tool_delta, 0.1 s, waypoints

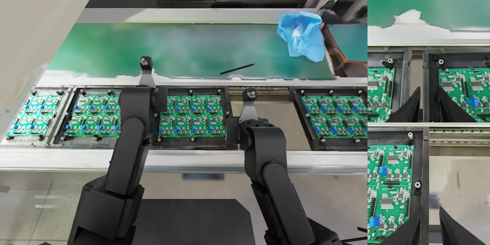R 156 434 245, -1 76 66, 100 1 1, 26. L -96 408 325, 1 77 64, 100 0 -1, 25. Base. Camera 431, 0 86 50, 100 0 0

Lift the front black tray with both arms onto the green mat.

R499504501498499501499 L503498503500502500501 B500500500
